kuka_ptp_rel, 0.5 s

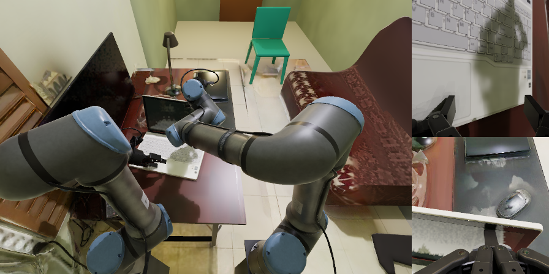R joints -47 -107 -102 -35 65 40, 648 3 226, 58 -4 -82, -6 -100 0, 0. L joints -53 -101 -136 -58 48 51, 423 199 50, 14 -73 -67, -15 -69 71, 77. Camera -94 -40 906, 63 1 -78, 1 -100 -1

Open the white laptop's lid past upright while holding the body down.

R: PTP_REL {A1 -3.05, A2 -5.01, A3 3.62, A4 2.55, A5 1.39, A6 -2.97}
L: GRIP(77.9)
